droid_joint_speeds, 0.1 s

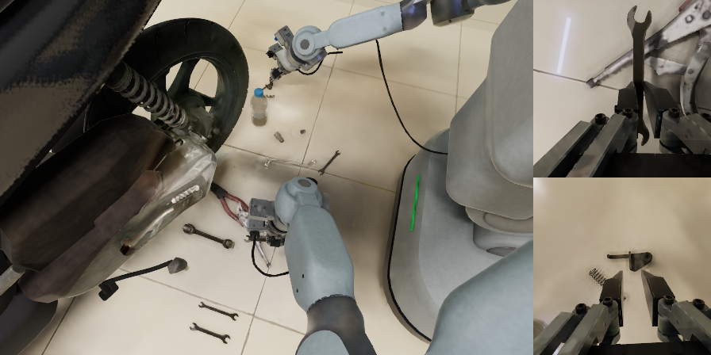R joints -40 53 -10 63 84 -22 40, 549 -424 72, 43 -25 -87, -49 -87 1, 19. L joints 19 -49 63 -92 -122 4 -58, 373 168 77, 20 5 -98, 24 -97 0, 10. Camera 297 408 956, 14 -43 -89, -95 -31 0

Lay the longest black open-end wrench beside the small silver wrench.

[0.01, -0.01, -0.03, 0.00, 0.03, 0.01, 0.00, 0.81, -0.18, 0.38, 0.08, 0.30, 0.26, 0.70, 0.76, 1.00]
